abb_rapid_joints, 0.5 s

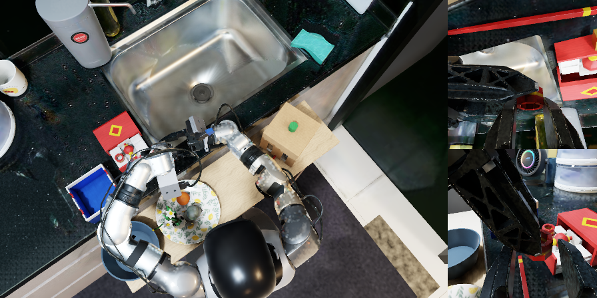R joints -61 -10 30 54 45 -6 64, 352 94 98, 5 100 6, 100 -5 -1, 38. L joints -105 56 -81 8 17 -45 -73, 347 99 111, 49 -2 -87, 6 100 1, 23. Camera 4 45 1070, 29 -10 -95, -33 -95 0
T_ROB_R: MoveAbsJ [-60.7,-9.8,30.3,53.6,45.2,-6.0,63.6], vmax, fine, tool0;
T_ROB_R: g_MoveTo 38.4;
T_ROB_L: MoveAbsJ [-104.9,56.2,-81.1,8.5,16.9,-44.6,-72.7], vmax, fine, tool0;
T_ROB_L: g_MoveTo 22.7;

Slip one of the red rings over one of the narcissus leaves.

T_ROB_R: MoveAbsJ [-61.5,-9.3,30.2,55.7,45.1,-6.8,65.0], vmax, fine, tool0;
T_ROB_R: g_MoveTo 0.0;
T_ROB_L: MoveAbsJ [-104.8,56.3,-80.9,8.5,17.0,-44.7,-72.6], vmax, fine, tool0;
T_ROB_L: g_MoveTo 0.0;
